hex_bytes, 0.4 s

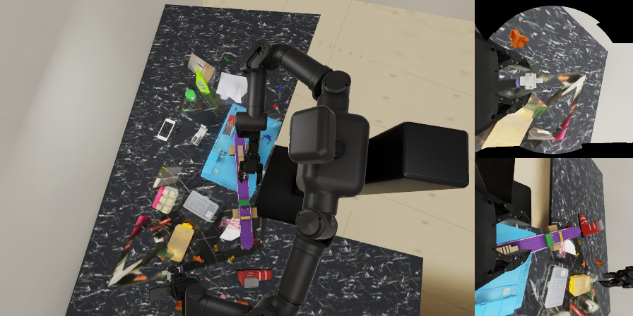R 54 1143 100, -4 76 -65, -98 8 16, 66. L -309 1165 -339, -49 87 -7, -12 0 99, 63. Camera 1259, 0 98 19, 100 0 0

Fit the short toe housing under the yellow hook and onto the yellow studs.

9298459698908566A363B8008008008008008006C7
